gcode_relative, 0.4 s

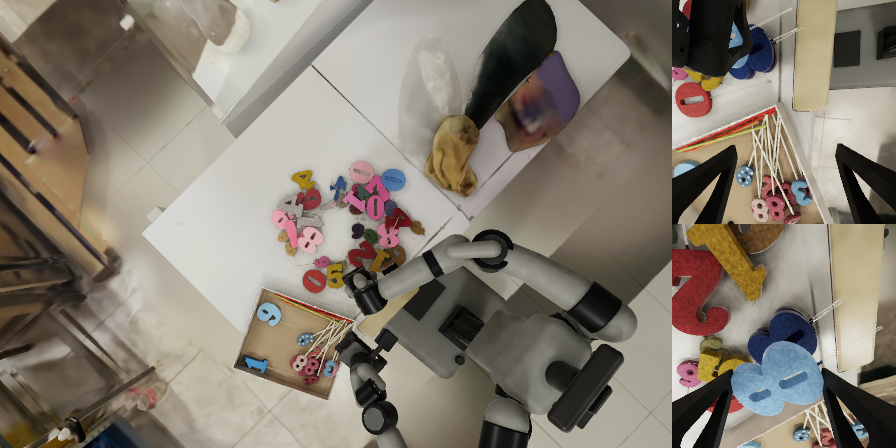R 390 127 86, -2 2 -100, -94 34 2, 72. L 309 240 138, 17 -29 -94, -98 6 -20, 80. Camera 517 95 1366, 3 -5 -100, -78 -63 0

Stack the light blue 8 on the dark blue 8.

T1 G91 G1 X-1.3 Y-1.1 Z-1.5 A-1.1 B-0.2 C1.6 S31.7
T2 G91 G1 X0.0 Y0.0 Z0.0 A0.0 B0.0 C0.0 S81.2
